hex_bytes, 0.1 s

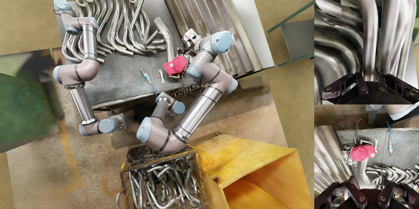R 257 576 410, -9 87 48, -98 1 -21, 88. L -610 924 796, -12 96 25, -97 -17 19, 44. Camera 992, 11 99 8, 99 -11 0

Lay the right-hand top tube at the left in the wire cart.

8008008008008008000038017FF81A800800800800
